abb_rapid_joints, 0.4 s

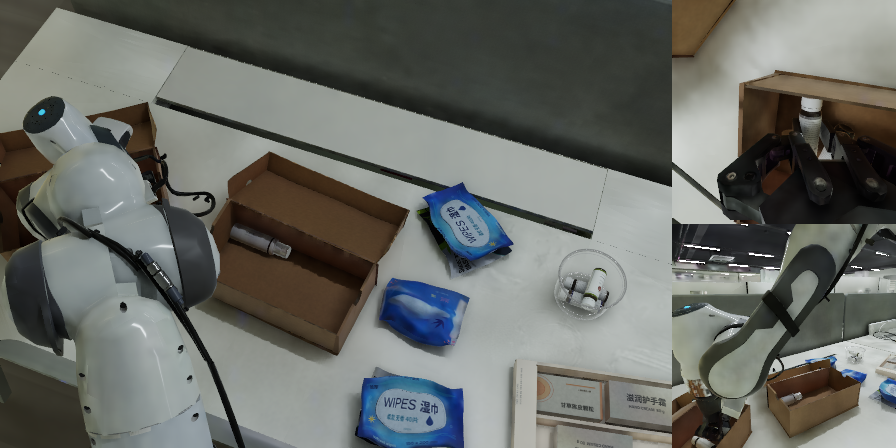R joints 34 53 9 -86 -28 138 17, 555 440 35, 15 -14 -98, -66 73 -21, 24. Camera -11 -160 1253, 47 17 -86, 34 -94 0
MoveAbsJ [33.9,53.0,8.8,-86.2,-27.7,138.3,17.0], vmax, fine, tool0;
g_MoveTo 23.5;

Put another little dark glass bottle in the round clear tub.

MoveAbsJ [32.6,43.1,11.1,-91.3,-25.5,132.4,15.4], vmax, fine, tool0;
g_MoveTo 0.3;
